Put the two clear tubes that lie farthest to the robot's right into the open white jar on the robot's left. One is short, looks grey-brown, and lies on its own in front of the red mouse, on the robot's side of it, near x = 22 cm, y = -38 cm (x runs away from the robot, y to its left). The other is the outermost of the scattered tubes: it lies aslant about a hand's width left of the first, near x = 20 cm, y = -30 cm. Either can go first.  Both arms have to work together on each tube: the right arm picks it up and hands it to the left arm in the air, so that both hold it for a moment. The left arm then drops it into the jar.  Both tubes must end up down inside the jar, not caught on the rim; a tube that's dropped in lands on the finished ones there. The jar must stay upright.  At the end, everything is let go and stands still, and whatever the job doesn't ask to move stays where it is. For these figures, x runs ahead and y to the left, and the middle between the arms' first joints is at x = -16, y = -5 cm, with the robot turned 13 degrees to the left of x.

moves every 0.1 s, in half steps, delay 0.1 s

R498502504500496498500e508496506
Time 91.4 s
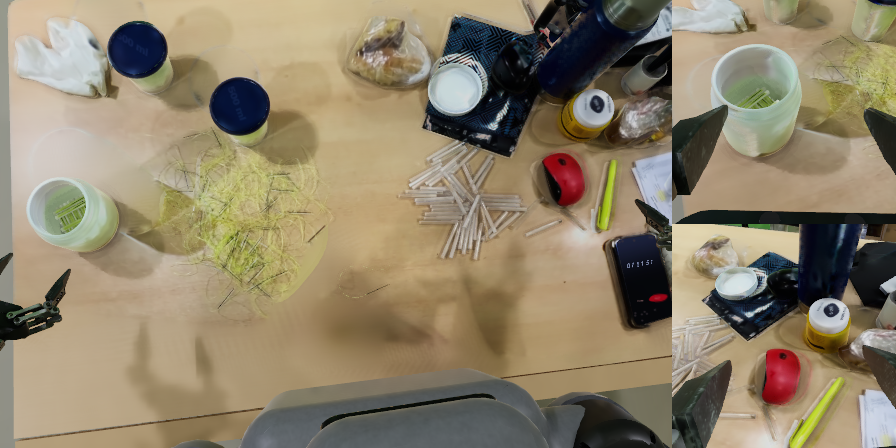C581 R621709302460558571586498551089e637672160 L396711270520559578597500476088e419678131

R487508511500482492500e525484525
R475518521501464484500e550468554
R461534526499448478500e568454585
R451556524495434474500e575446614
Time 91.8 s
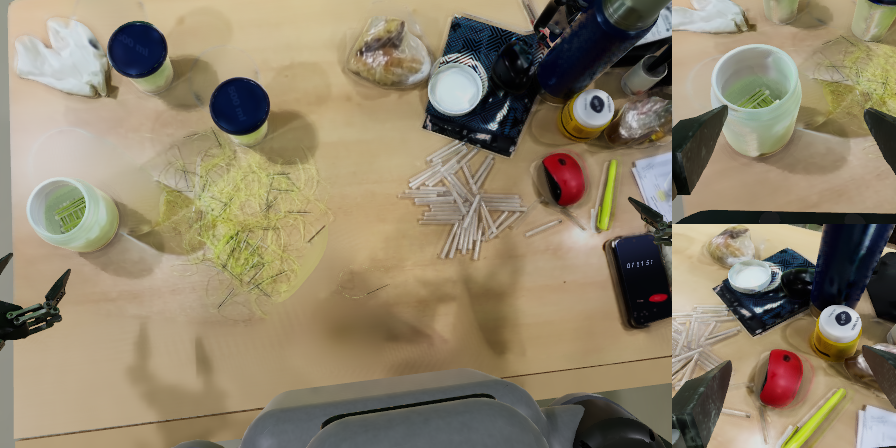C581 R616712306451562561572489569088e644667170 L396711270520559578597500476088e419678131

R443576511491422472500e574446638
R446596496487416471500e565452655
R455608480483412471500e550464665
R470612467479414471500e532476666
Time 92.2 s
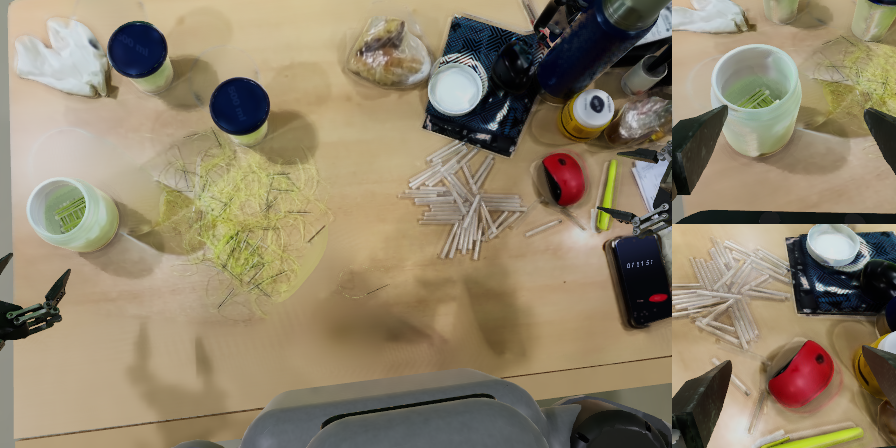C581 R607726305440575529525483595088e655659193 L396711270520559578597500476088e419678131

R486606463479420475500e517488655
R498592466481430479500e504496632
R505572474485446483500e497502602
R505542484490468490500e495504562
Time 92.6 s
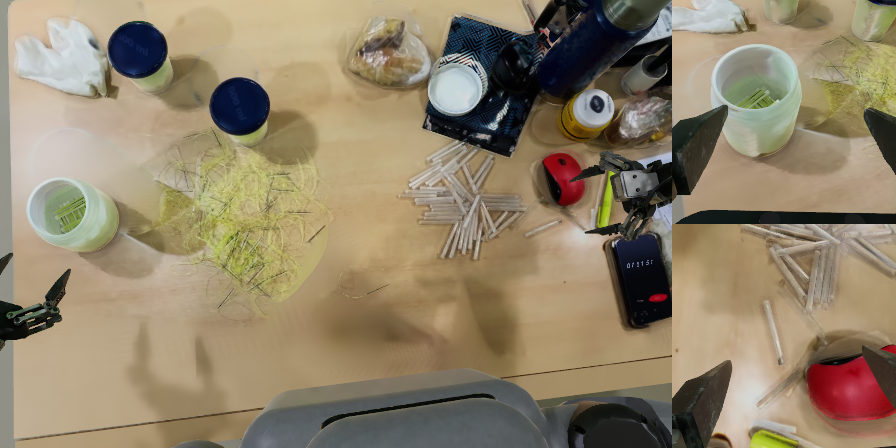C581 R604747298451586484466498594088e659656221 L396711270520559578597500476088e419678131

R502516494496488496500e497502524
R502504498
hold
hold
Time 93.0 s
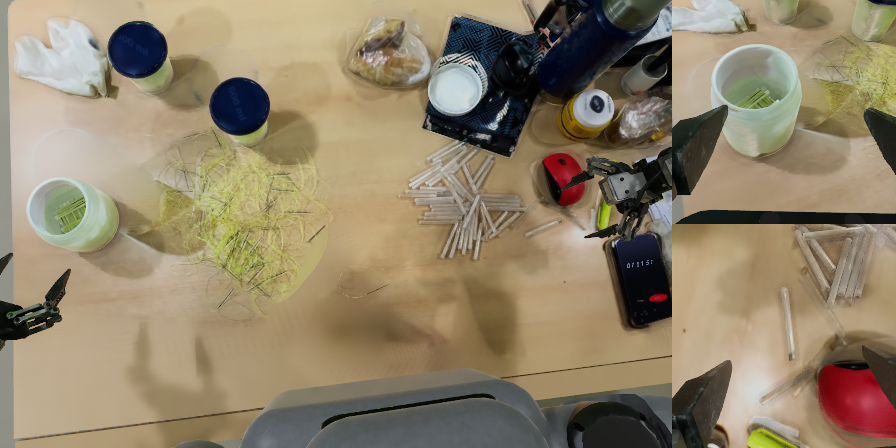C581 R605749297454586481461500592088e659656227 L396711270520559578597500476088e419678131

hold
R498506498500500500460
R496510496500500500460
R492516494500500500460
R490520492500498500460
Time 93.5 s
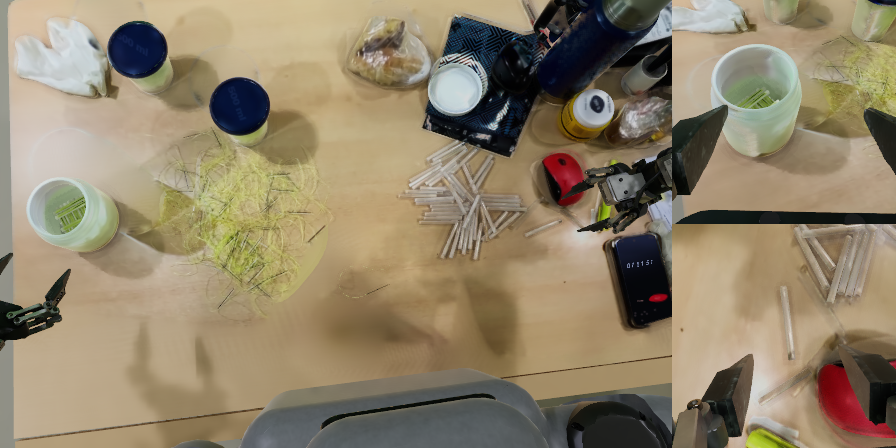C581 R604750297454587481461499592055e659656227 L396711270520559578597500476088e419678131

R492514492498498500468
R492512492498498500479
R492514494500500500492
R492516494
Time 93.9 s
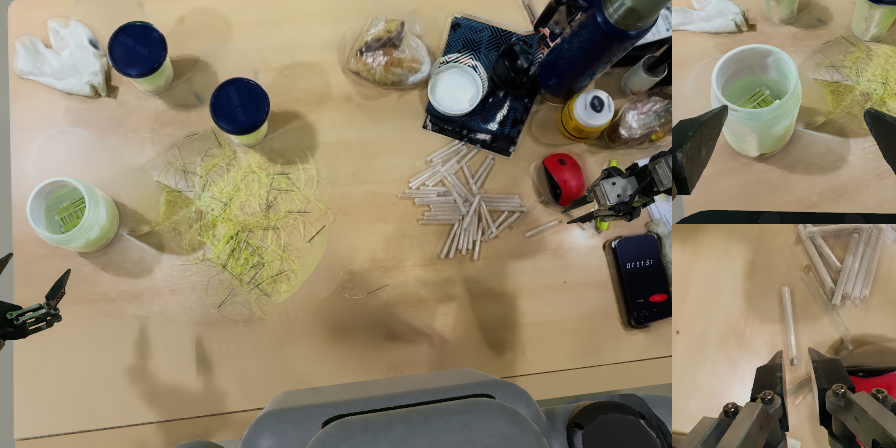C581 R603753296454587481460499592018e659656228 L396711270520559578597500476088e419678131

R494512492
R496512494
R496512496
R496512496
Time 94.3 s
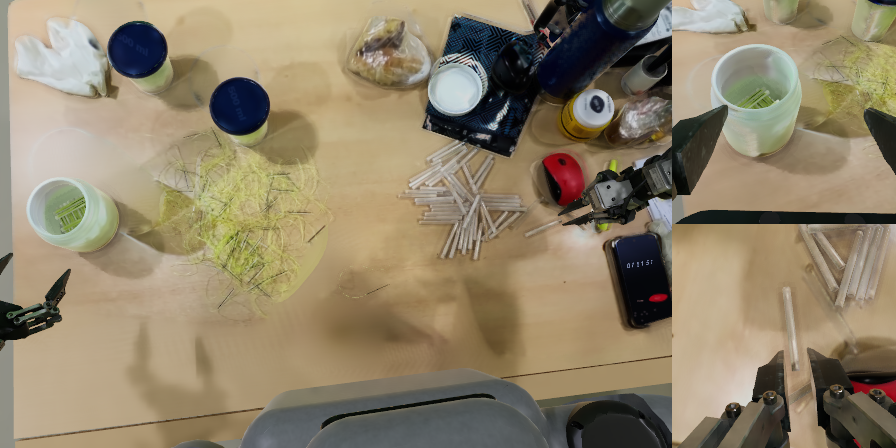C581 R602755295454587481461499592017e659656228 L396711270520559578597500476088e419678131

R496512496
R496512496
R496510496
R496510496
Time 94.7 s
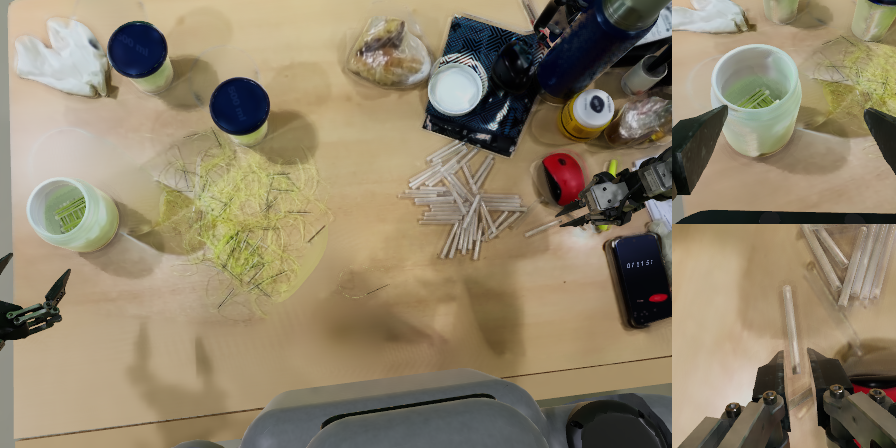C581 R602757295454587481461499592017e658656229 L396711270520559578597500476088e419678131

R496510496
R494512496
R496510496
R496508496
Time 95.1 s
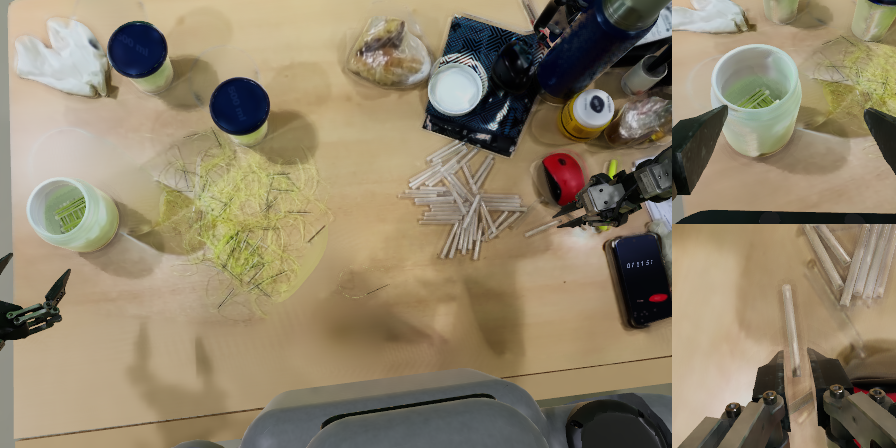C581 R601759295454587481461499592017e658657229 L396711270520559578597500476088e419678131

R496510496
R494510496
R496510496
R498506498
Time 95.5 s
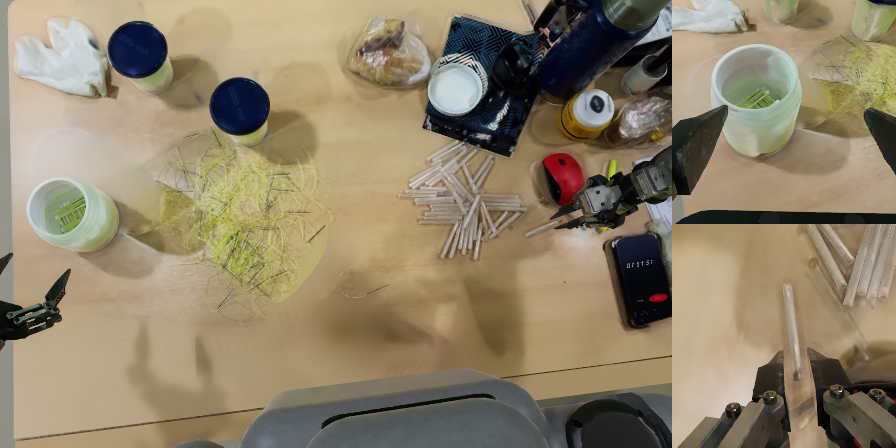C581 R600760295454587481461499592017e658657230 L396711270520559578597500476088e419678131

R498504498
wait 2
R500504498498500500492
R500504498498500500492
R500504498500500500485
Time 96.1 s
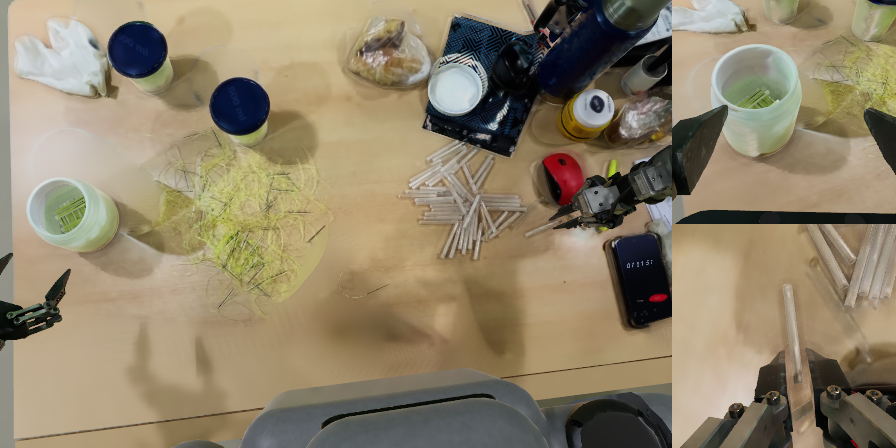C581 R600761294454587480460500592011e658657230 L396711270520559578597500476088e419678131

R500502498500500500489
R500500498500500500495
hold
hold
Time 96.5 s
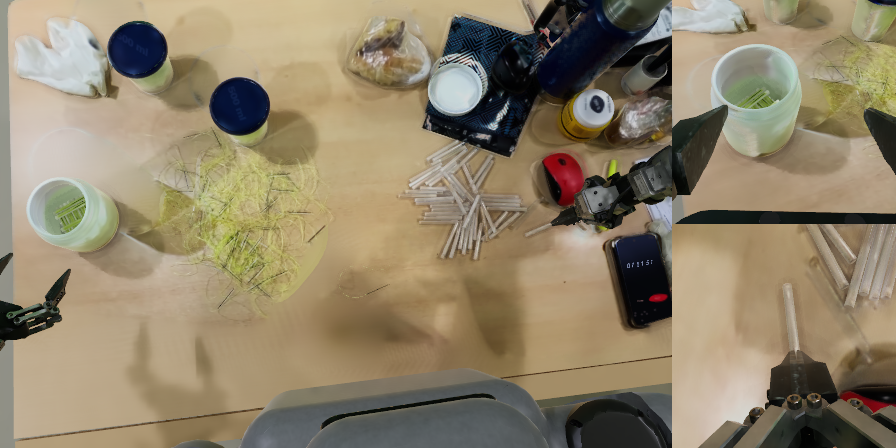C581 R600761294454587480460500592003e658657230 L396711270520559578597500476088e419678131

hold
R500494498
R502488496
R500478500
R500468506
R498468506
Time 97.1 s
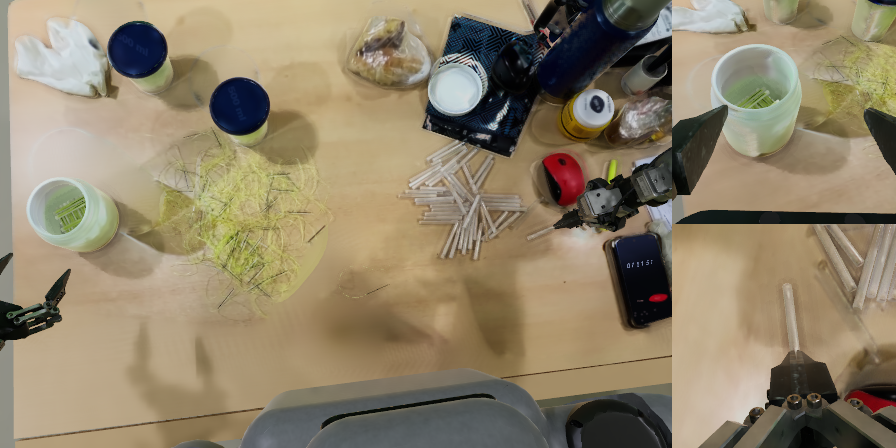C581 R601758293454587479460501592003e659656228 L396711270520559578597500476088e419678131

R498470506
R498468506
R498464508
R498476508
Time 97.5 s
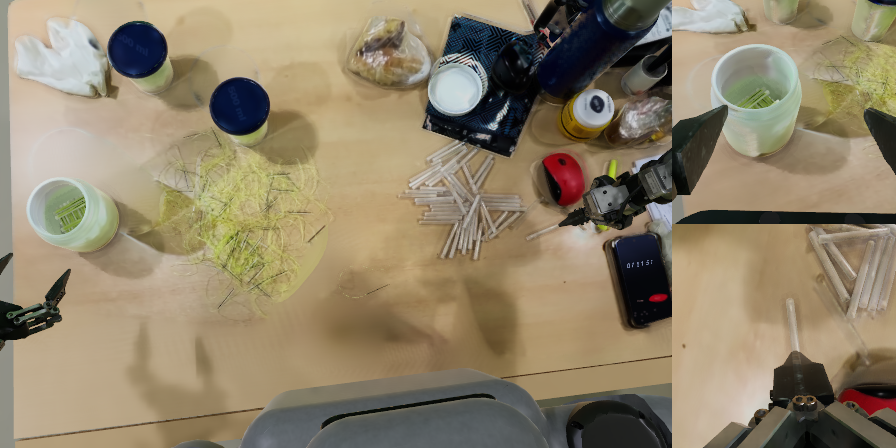C581 R601752293454587479460501592000e659656226 L396711270520559578597500476088e419678131

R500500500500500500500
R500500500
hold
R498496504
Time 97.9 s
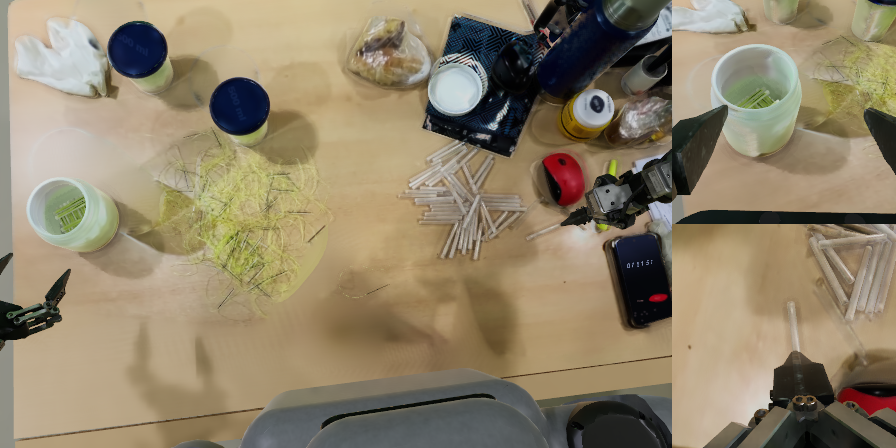C581 R601752292454587479460501592000e659656226 L396711270520559578597500476088e419678131

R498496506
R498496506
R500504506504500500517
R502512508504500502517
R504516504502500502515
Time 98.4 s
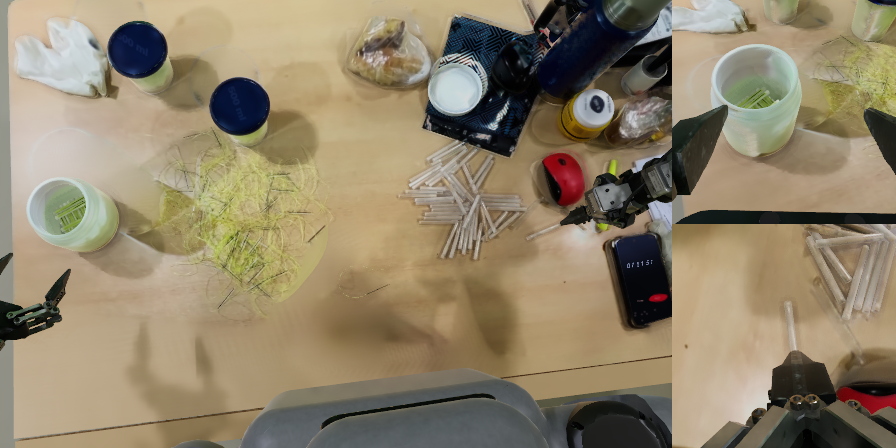C581 R601753294454587481460499592012e659656226 L396711270520559578597500476088e419678131

R506518500500502500505
R504516500
R502514500
R502514502
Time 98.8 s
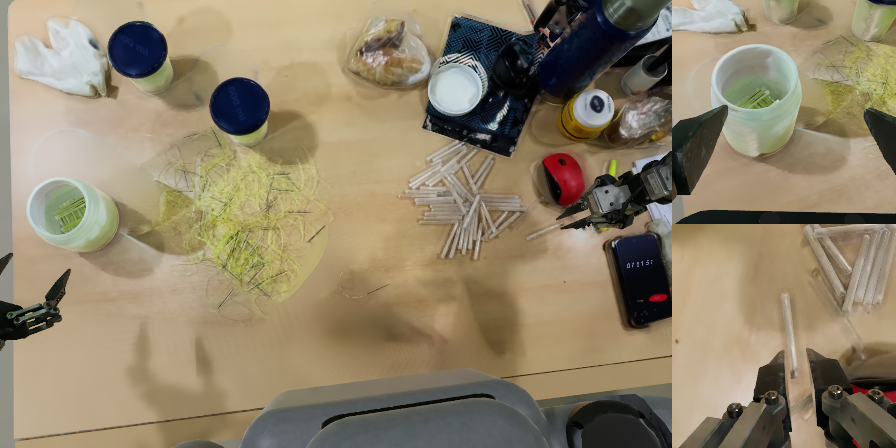C581 R602755294454587481461499592016e659656226 L396711270520559578597500476088e419678131

R502512502
R502508500
R500508500
R498510500
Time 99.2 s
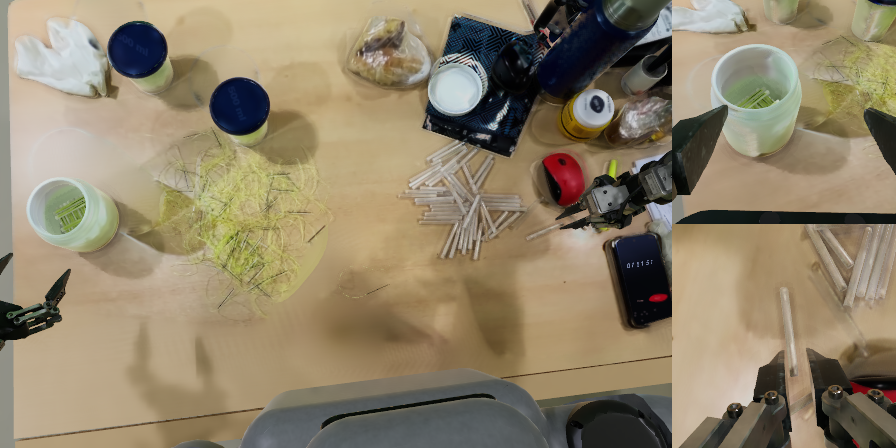C581 R602757294454587481461499592016e659656227 L396711270520559578597500476088e419678131

R498510498
R498510498
R496512498
R496510498
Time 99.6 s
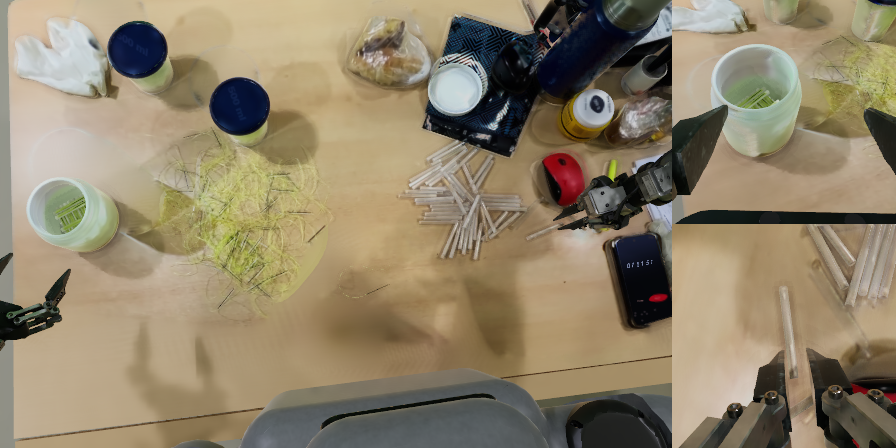C581 R601759294454587481461499592016e659656228 L396711270520559578597500476088e419678131

R498510498
R498510498
R496510498
R498510498
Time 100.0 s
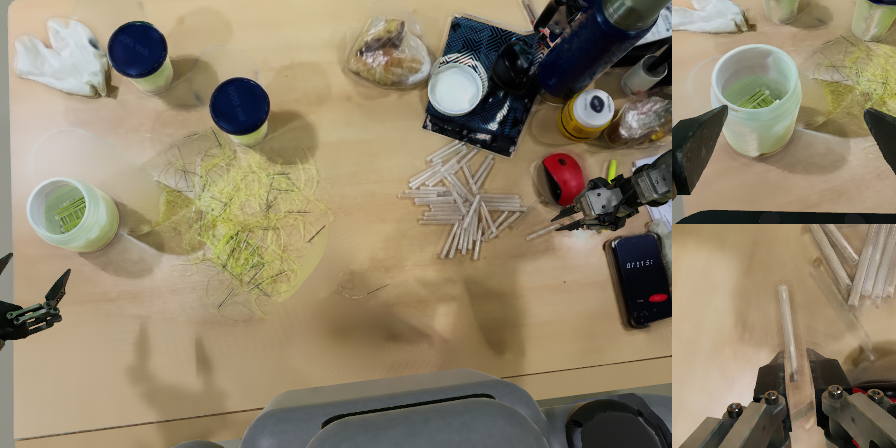C581 R601760294454587481461499592016e659656228 L396711270520559578597500476088e419678131

R498506498
hold
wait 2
R500502500500500500493
R500504500500500500493
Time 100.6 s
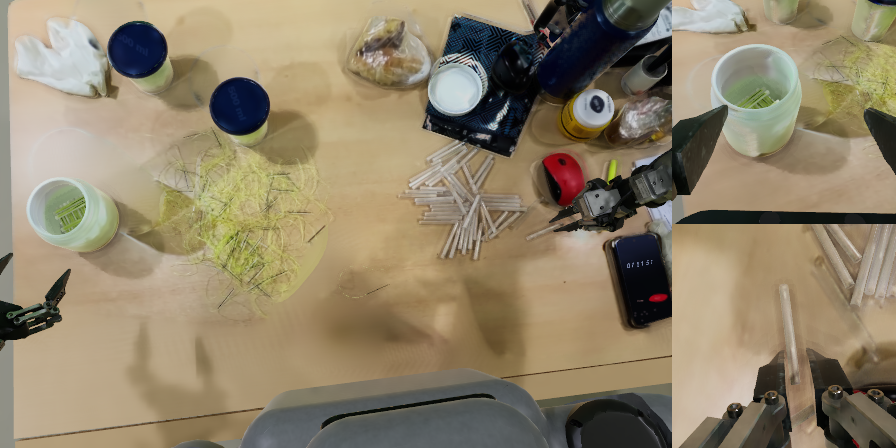C581 R601761293454587481461499592015e658656229 L396711270520559578597500476088e419678131

R500504500500500500485
R500502500500500500489
R500500500500500500495
R500500500500500500495
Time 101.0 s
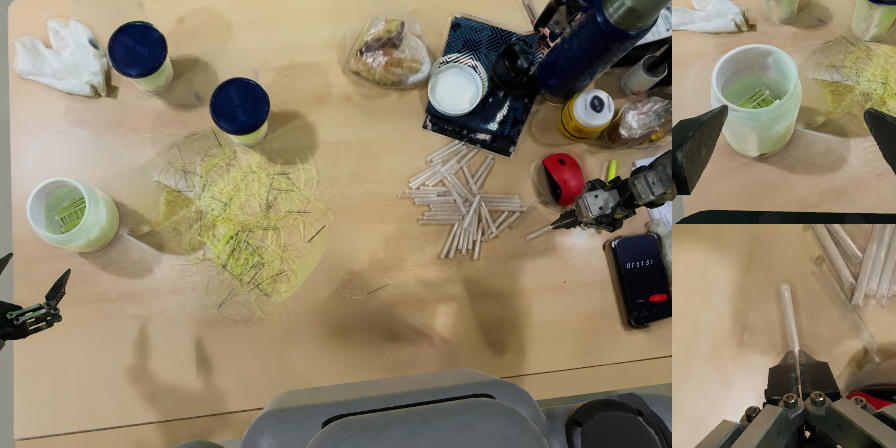C581 R600761293454587481461499592005e658656229 L396711270520559578597500476088e419678131

R500500500500500500495
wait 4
R500492500
R500484500
R500474502
R500466504
R500468504
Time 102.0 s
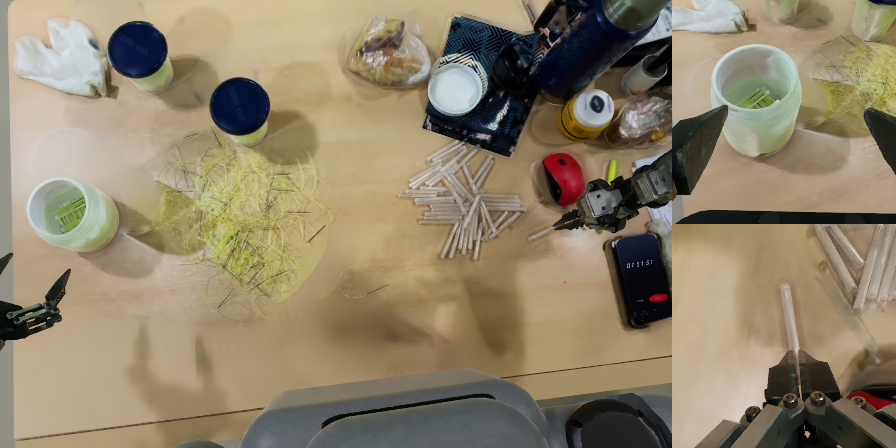C581 R601758292454587480461500592005e659656227 L396711270520559578597500476088e419678131

R500468506
R500468504
R500466504
R498478504
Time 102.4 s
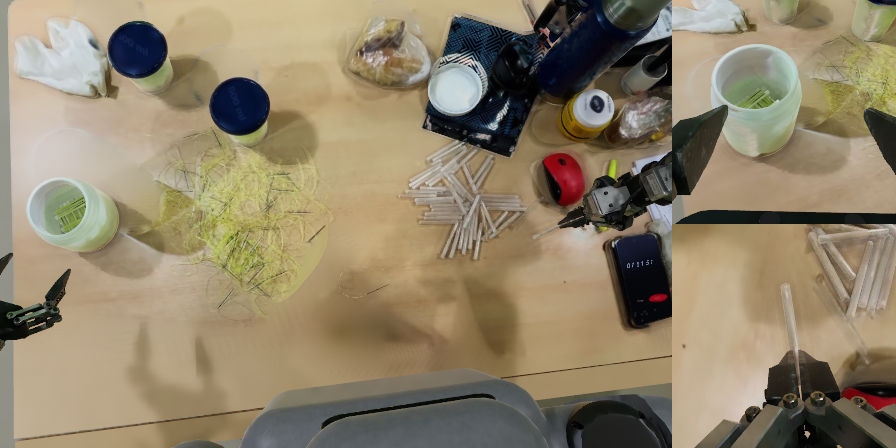C581 R601753292454587480461500592005e659656226 L396711270520559578597500476088e419678131

R498488506
R500494504
R500496502e500508494
R500496502
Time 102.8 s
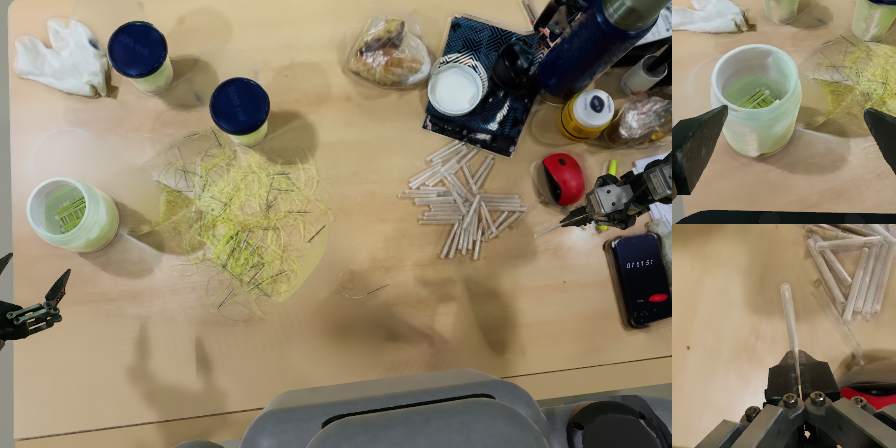C581 R601751293454587481461500592005e659656225 L396711270520559578597500476088e419678131

R500496504
hold
hold
hold
